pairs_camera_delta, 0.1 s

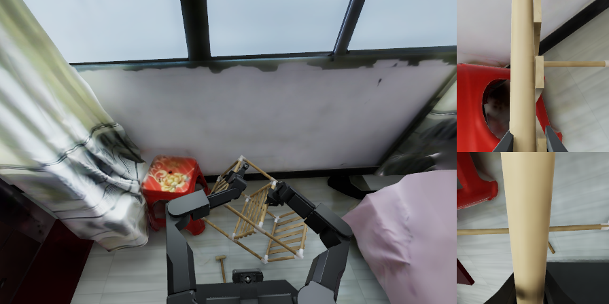R 224 296 1191, -44 60 67, 84 54 7, 17. L 27 146 1160, -13 -2 99, 80 58 12, 21. Camera 1528, -1 -69 -73

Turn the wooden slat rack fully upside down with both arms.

R: position x=+11 y=-16 z=-13 rotation rx=+4.1 ry=-1.7 rz=+5.7 grip=-17 | L: position x=+25 y=-34 z=-26 rotation rx=+4.5 ry=-1.0 rz=+5.0 grip=-21
